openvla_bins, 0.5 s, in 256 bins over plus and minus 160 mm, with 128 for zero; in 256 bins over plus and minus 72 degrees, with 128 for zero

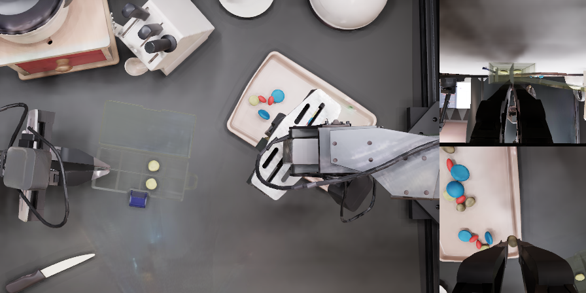R 73 -9 653, -15 0 99, -58 81 -9, 10. L -174 32 649, 84 10 54, 9 -99 6, 1. Camera 702, 12 -4 -99

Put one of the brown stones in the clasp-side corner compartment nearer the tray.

50 169 114 141 112 160 0 128 128 128 127 128 128 0
